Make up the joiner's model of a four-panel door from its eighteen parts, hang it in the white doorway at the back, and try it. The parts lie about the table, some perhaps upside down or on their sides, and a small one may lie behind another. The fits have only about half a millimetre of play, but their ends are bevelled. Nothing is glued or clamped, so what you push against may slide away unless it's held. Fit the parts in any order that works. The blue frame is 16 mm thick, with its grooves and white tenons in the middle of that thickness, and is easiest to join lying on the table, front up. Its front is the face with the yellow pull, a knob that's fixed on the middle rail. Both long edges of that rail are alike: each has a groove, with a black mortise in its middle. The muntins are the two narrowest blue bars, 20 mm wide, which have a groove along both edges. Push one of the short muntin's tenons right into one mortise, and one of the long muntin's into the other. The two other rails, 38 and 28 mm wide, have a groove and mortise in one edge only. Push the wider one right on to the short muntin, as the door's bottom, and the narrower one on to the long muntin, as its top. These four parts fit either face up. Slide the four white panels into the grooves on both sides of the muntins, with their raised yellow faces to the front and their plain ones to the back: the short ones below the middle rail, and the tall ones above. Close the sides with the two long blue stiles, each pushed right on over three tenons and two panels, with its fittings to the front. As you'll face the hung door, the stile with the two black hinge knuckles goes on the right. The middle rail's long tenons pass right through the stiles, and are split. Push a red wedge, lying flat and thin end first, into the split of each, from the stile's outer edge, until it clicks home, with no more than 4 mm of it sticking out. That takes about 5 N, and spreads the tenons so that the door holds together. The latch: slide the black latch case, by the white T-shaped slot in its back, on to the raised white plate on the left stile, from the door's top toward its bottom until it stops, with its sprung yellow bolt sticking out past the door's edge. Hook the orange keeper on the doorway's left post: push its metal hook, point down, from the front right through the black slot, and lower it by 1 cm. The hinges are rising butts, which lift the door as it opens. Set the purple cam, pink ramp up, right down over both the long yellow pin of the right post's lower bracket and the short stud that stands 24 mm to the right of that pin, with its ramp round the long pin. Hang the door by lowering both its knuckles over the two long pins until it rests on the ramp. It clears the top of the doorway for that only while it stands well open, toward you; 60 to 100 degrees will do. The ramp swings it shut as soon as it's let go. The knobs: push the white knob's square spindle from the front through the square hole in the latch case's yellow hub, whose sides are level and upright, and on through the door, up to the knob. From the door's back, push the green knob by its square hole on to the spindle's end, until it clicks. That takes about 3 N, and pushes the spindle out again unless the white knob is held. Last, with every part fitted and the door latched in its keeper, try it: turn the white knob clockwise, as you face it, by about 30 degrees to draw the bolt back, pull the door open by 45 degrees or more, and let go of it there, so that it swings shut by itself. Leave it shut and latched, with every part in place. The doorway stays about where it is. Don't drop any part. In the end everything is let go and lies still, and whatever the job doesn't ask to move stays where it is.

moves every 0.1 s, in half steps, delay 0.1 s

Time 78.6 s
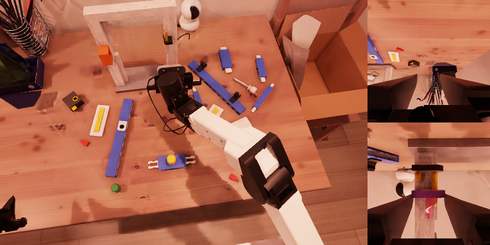C566 R491669371488542590401500487046 L394648264487564576401499484038

R499528498
R499530498
R499530498
R499530498
R499530498
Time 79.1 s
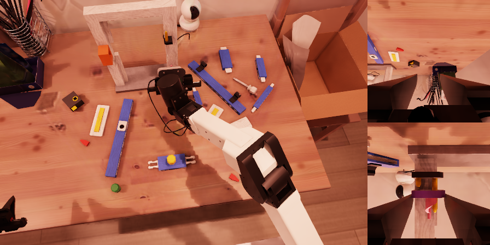C566 R491671371488542590401500487046 L394648264487564576401499484038

R499530498
R499530498
R499530498
R499528498
R500524500
